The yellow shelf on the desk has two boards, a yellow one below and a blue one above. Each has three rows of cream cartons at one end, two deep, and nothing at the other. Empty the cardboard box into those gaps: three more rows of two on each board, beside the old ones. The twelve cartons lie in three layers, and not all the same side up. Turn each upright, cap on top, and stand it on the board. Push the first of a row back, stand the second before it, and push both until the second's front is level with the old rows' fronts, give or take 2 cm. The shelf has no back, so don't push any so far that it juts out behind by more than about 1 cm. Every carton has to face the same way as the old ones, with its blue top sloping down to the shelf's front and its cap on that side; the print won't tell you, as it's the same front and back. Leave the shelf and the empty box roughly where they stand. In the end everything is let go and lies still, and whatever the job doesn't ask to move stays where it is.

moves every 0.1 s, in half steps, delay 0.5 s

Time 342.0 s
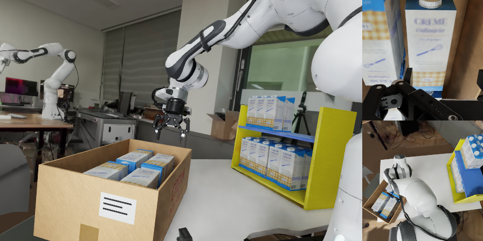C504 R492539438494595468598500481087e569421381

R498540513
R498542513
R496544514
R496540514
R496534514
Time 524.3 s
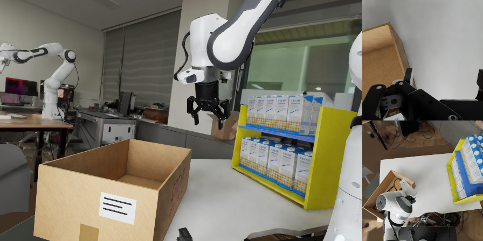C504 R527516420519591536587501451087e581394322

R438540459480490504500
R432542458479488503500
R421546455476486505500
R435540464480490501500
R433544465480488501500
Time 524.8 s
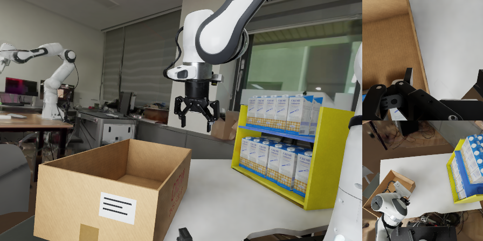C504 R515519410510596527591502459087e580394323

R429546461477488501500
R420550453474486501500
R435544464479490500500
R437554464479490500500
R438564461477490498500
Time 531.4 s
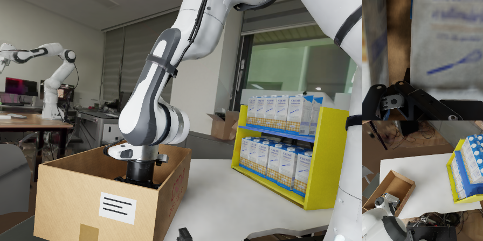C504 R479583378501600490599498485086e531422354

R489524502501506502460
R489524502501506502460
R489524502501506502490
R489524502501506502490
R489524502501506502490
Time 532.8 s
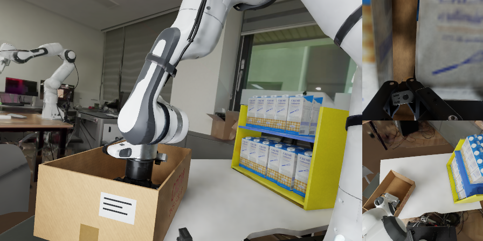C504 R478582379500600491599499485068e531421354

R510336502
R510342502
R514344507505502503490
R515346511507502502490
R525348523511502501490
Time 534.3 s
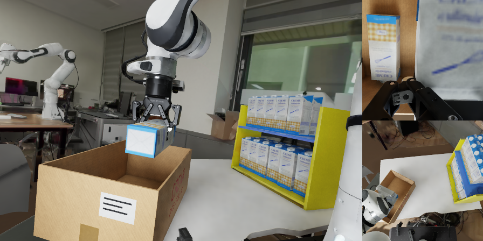C504 R486525388502600500599498483068e567396330

R560420575537504500490
R546428566533502501490
R549430569535502501490
R550434573538502501490
R555434582544500502490
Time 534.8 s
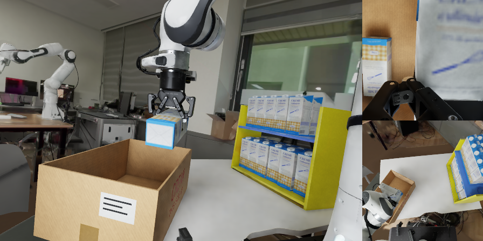C504 R496518396505599512598497483068e575394325

R540440568537500503490
R543444568539500503490
R544448573542500503490
R548450577545498500490
R554458580548498501490
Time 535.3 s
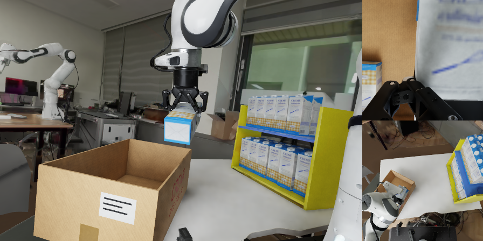C504 R507513406510596527598495481068e580394321

R555464582550498499490
R547468576547498499490
R544478576547498499490
R540488577547498499490
R530496572543496500490
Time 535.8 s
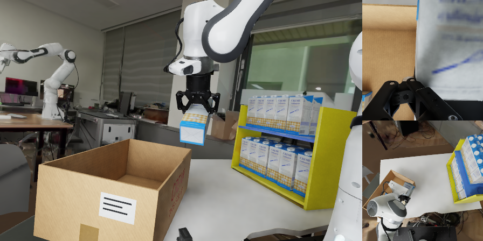C504 R518511418513589544598496480068e581394318

R527510571541496502490
R523520573541496502490
R522520574543496500490
R519526576543498497490
R513530579543498497490
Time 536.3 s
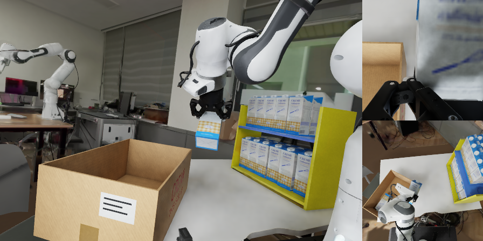C504 R532513429518574565597496478068e579394319

R510534582544496499490
R496518569535496501490
R494526566534496502490
R494530566535494501490
R498540568540494500490
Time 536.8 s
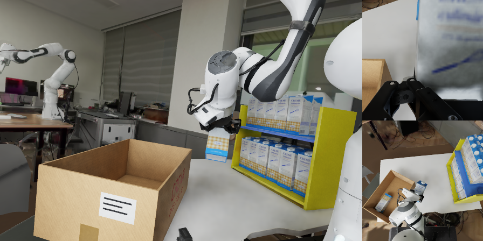C504 R542524436520558579597496478068e573395331

R492532558533494501490
R489542555531494502490
R487546556533494501490
R490548556535494501490
R489540552531494502490
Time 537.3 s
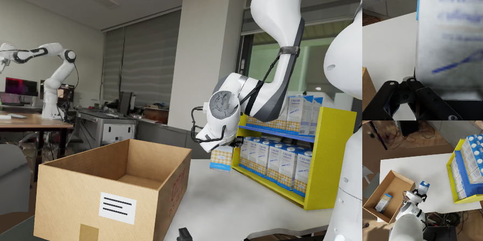C504 R548534443523542588597496477068e567400349

R488538547527494503490
R487528543524496503490
R486516541524496503490
R485508537522494504490
R482502534521494503490
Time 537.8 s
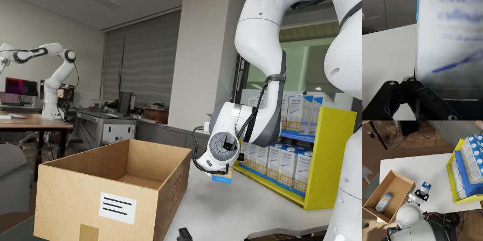C504 R552547448524528593597496476068e561412367

R484496530520494504490
R484492530520494504490
R484490527518494506490
R484488527517494504490
R485488526517494504490
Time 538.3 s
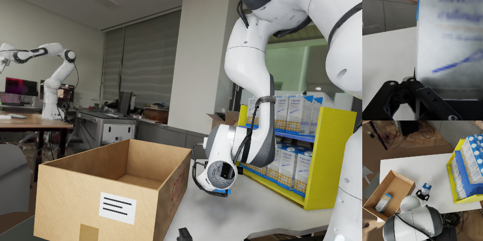C504 R554557451524520595597496476068e556425379

R484482524515494505490
R483478523515494505490
R481472521512494505490
R481468521512494505490
R480468520512494505490
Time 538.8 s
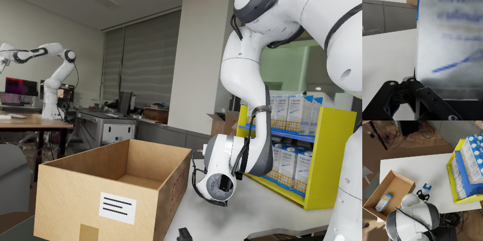C504 R555561452525516596597496476068e553431383

R482468519512494505490
R485472516510494505490
R489480509505496503490
R495486504
R500490500
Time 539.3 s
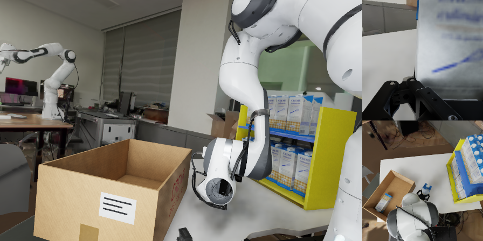C504 R555562453524515596597497476068e553433384

R502492499
R502492499
R503494497
R502496496
R502500496
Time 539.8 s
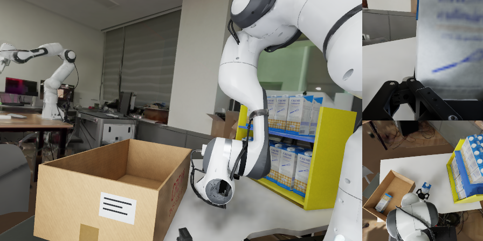C504 R552559456522511597598500478068e552433384

R502502496
hold
hold
hold
hold
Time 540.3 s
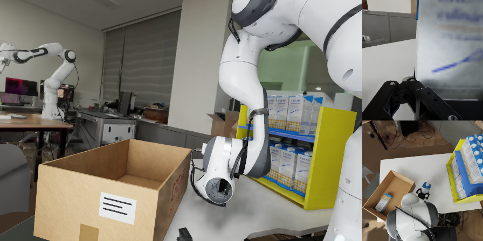C504 R552558456522510597598500478068e552432384

hold
R498514504
R500526506
R499536508
R499548511
R498546510
R498550510
R496548511
R498548513
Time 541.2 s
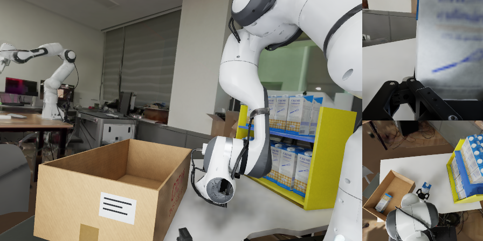C504 R552558455521510597598500479068e552432384

R499542511
R499540508
R500536503
R500534497501502502520
R503534492500502500520
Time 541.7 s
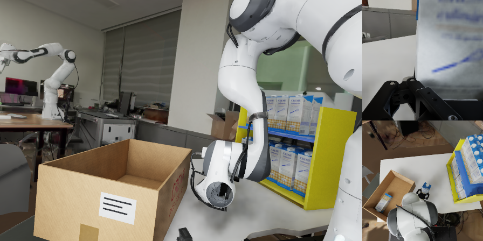C504 R552562456521511597598499479068e552435385

R503534492501502502520
R505538490498502501514
R509546489496502501505
R508550488493502501500
R507552486493502501500
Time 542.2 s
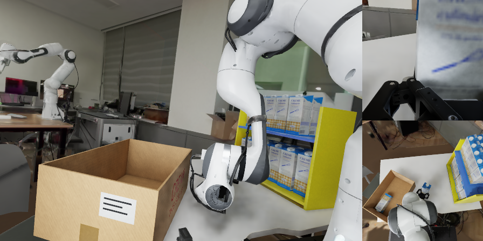C504 R552564457521511597598499479071e551437386

R505552485493502501500
R505552485493502501500
R504548489493502501500
R502536493
R500522500
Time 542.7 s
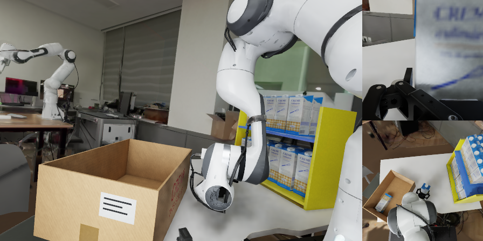C504 R552562457521508598598500479087e551438386

R498510501
hold
hold
R502496499
R502496499
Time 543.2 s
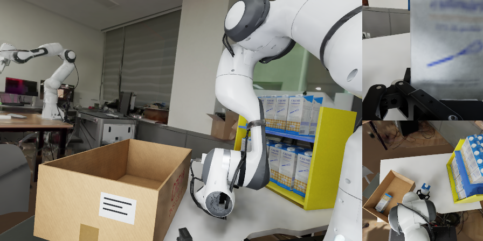C504 R553568455521511597598500479087e550441388

R502494499
R502494499
R502494499
R502494499
R502494499
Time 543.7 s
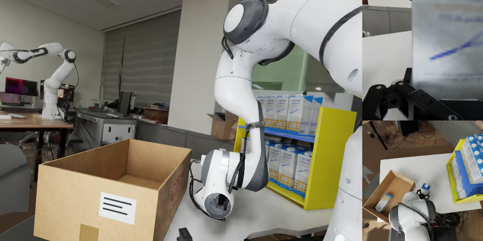C504 R552569456521511597598500479087e550442388

R502494499
R503494497
R503496497
R502496496
R502498496
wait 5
R497480497
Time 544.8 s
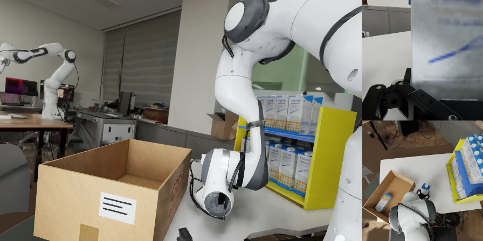C504 R553569456521512597598500478087e550441388

R496458493
R495424485
R496396480
R495374476
R496362471
R499366472493510501500
R501374473489520502500
R500406482483532504500
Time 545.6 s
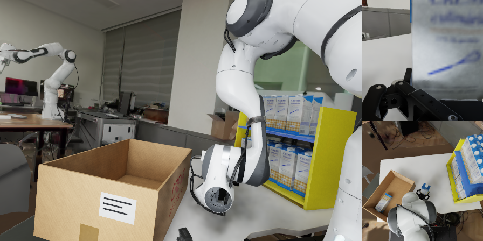C504 R552564455522511597598500478087e551436385

R502436490480540507500
R504464499477544510500
R505482506475546511500
R505492515475546514500
R503494519476548515500
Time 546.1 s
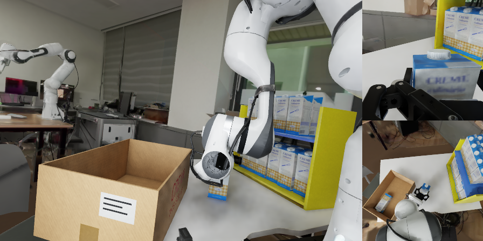C504 R551543450529515595596500471087e555417371

R503496519478548517500
R502496517478548517500
R502498517479548518500
R503498516480548520500
R503498516481548521500
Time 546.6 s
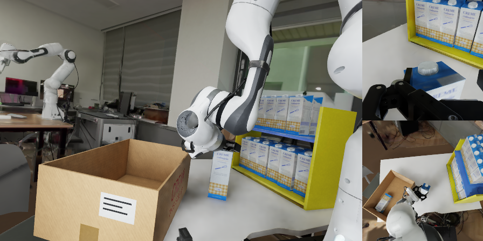C504 R552535447552531579583500445087e559408361

R503500516483548520500
R503502516484548522500
R503506513484550522500
R505510512486552520500
R506512513487552519500
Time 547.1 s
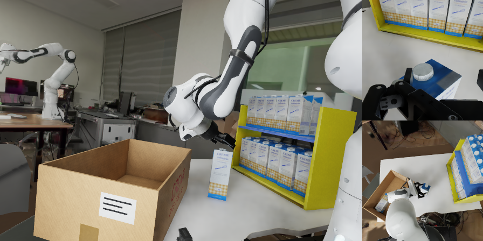C504 R552533447569548555562501421087e561407361

R508514512489552518500
R509516511489554518500
R508516509489554518500
R508514509490554516500
R509516508492554515500
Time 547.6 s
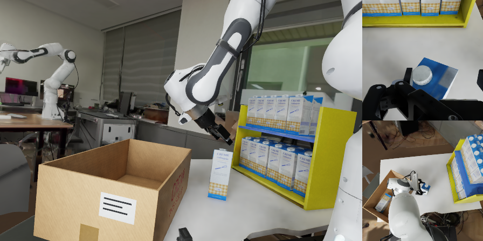C504 R552530448572564529535503406087e563407362

R509516508492556515500
R511518506496558514500
R511518506496560514500
R511520506498560513500
R512520505499560511500
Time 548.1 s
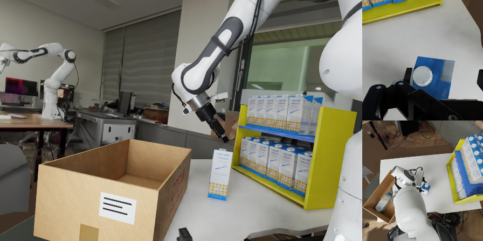C504 R551530448565576504504503400087e565409366

R511520504501560510500
R511520504501560510500
R511520504502558511500
R510520505504558510500
R508522506506558510500
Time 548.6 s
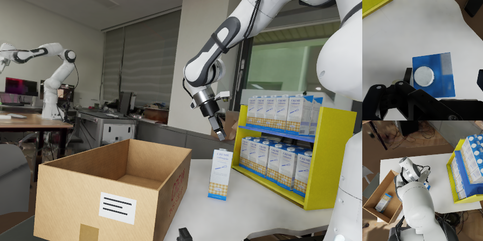C504 R551529449551585486471501404087e568411369

R508522506508558509500
R510520505508558509500
R511516501509558508500
R513514500511558506500
R515512493512558505500
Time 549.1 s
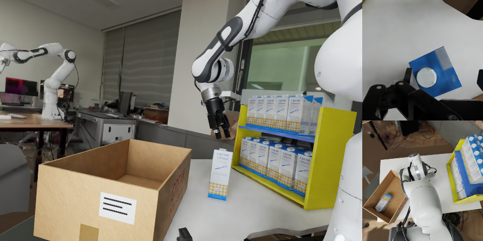C504 R551529450534590474440500420087e571411371

R515512490512558505500
R517512486512558505500
R517514483513558502500
R517514483513558500500
R516514481513558500500
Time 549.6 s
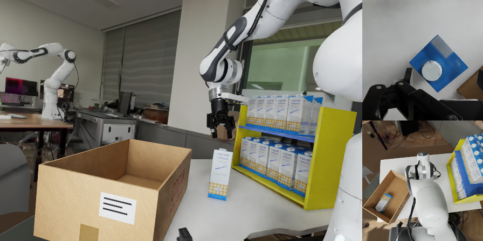C504 R550530453516595474416499445087e574411370

R516514481513558500500
R516514481513556500500
R516514481513556497500
R514522480507546496500
R513530478505534496500
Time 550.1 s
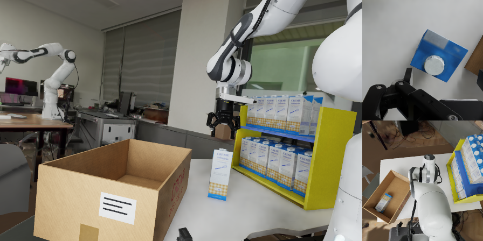C504 R550530455503598482403499477087e576407366

R511536480500524497500
R510538481499518496500
R508538482497516497500
R507538483496514495500
R508538485496512495500
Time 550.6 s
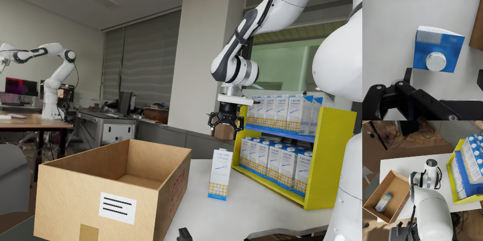C504 R550530456498600493400498509087e576404360

R507532486496510495500
R508530488495506497500
R508526488493504495500
R508526488493504495500
R508524488493504495500
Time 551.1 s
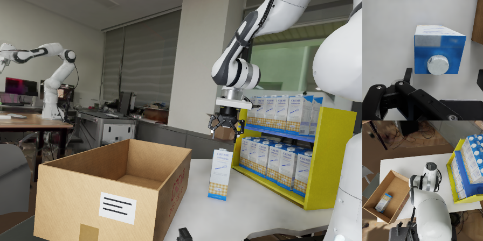C504 R551534455497600497402498518087e576404360

R508524488493504495500
R508524491495502497500
R508518493
R506512498
R504504502
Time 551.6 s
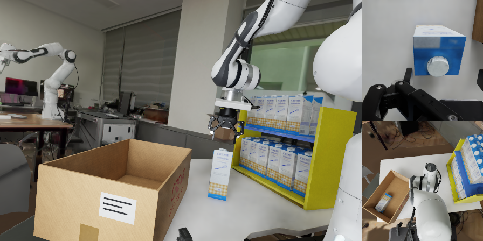C504 R550534455497600497402498520087e576404360

hold
R500496503
R498496504
R498496504
R500496503
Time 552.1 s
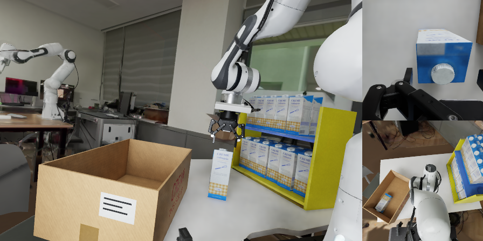C504 R551538453498600495402500522087e576405361

hold
hold
hold
hold
R500500500497496500500
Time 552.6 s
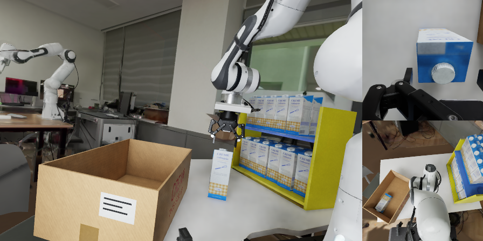C504 R551538454499600495402500522087e576405361

R498500501497494500500
R497510503500492500500
R494522502500492500500
R494542500500494500500
R494556502
R494566505
R497572508
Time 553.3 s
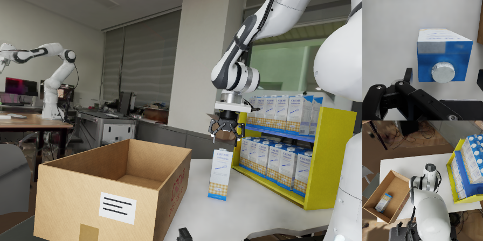C504 R552537454499600495402500521087e576405362

R497568508505498503500
R498562507505498503500
R498542507
R498522507
R497508508504498502460
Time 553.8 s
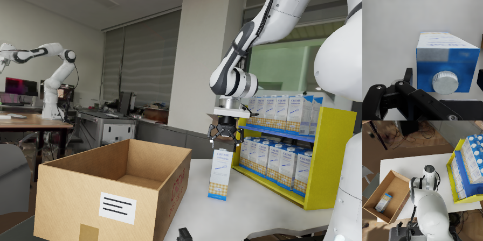C504 R551544452500600492402502519087e575407365

R498502510506496500460
R498502510506496500460
R498502507504498502460
R500504506504498502460
R500504506504498502460
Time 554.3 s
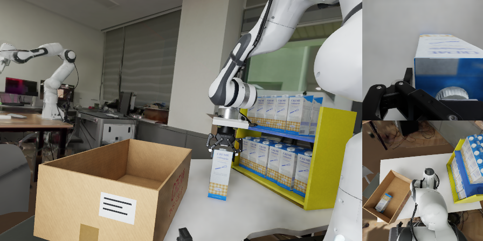C504 R551553452500600492402501519087e575411370

R500506506504498502460
R498506504504498502460
R498506504504498502460
R498506504
R498506504
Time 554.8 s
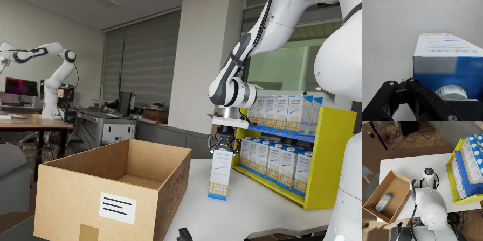C504 R551553453500600493402501519068e574411370

R498506504
R498506504
R501478504
R501450504
R504416505
R504382505504496502490
R518352506504482502490
R530334504503472503490
R545334500504460505490
R557342498502452506490
R561352497502448506490
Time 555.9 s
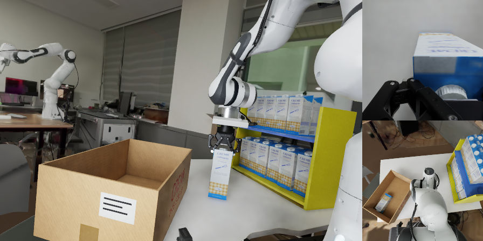C504 R551551453500600493402501519067e575410369

R561358497502444506490
R558362497502444506490
R557364498502442506490
R555364500502442506490
R557366501504442507490
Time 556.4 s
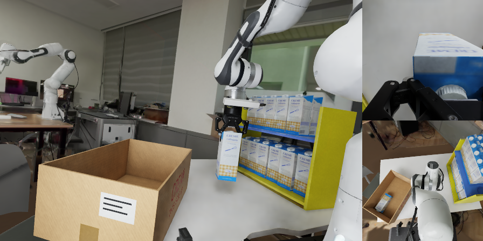C504 R558531455503600493400502498067e577403359

R557368501504442507490
R557370501502442506490
R557374501502442506490
R558376503504442505490
R558380503504442505490
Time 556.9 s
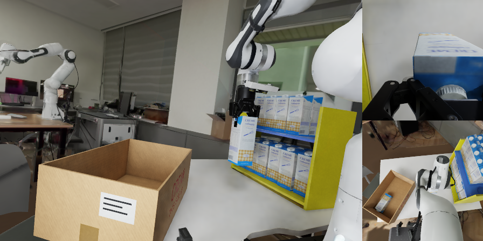C504 R571513455504600492407501464067e579399351

R561384503504440505490
R561388503505440503490
R562392504505440503490
R562396504504440502490
R562400504504440502490
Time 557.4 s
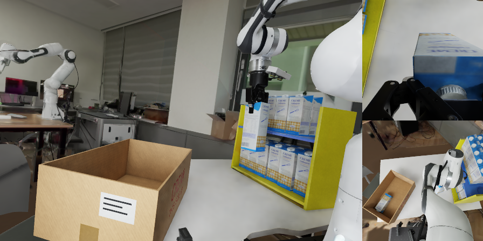C504 R582497456505600492425499434067e581397345

R562406504506440500490
R563412506506440500490
R562420504506440500490
R562424504506440500490
R562434504506440500490
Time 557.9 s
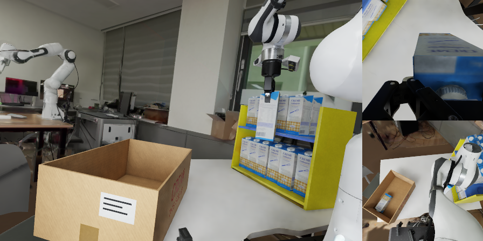C504 R594485456505600493453497412067e583397343

R563440506506440500490
R561452506506442500490
R553460507506446500490
R543466510506454500490
R535472512508462501490
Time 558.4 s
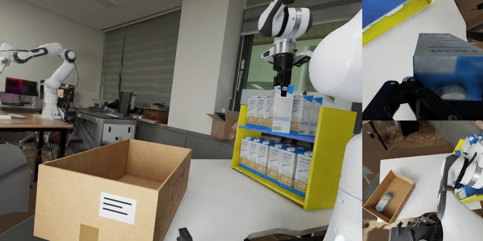C504 R606478457507600495487496401067e584397342

R527476516508470501490
R524478519510476499490
R521480521510478499490
R521480521511480501490
R521480519511480501490
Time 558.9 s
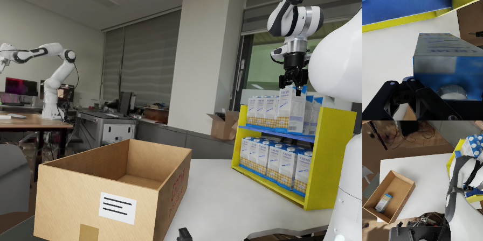C504 R616476456507600496518495402067e586397342

R521480519513480500490
R516476515513484500490
R510472515513490500490
R506470513511492501490
R503468513511494501490
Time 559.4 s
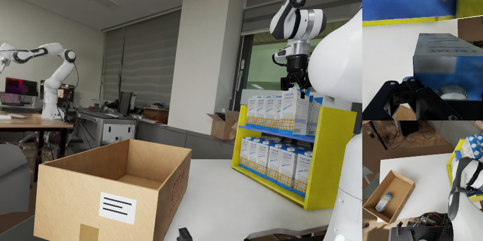C504 R619478456507600496530494405067e587397344

R503468513511494501490
R503468513511494501490
R502468511510496499490
R500472506508498501490
R496478501
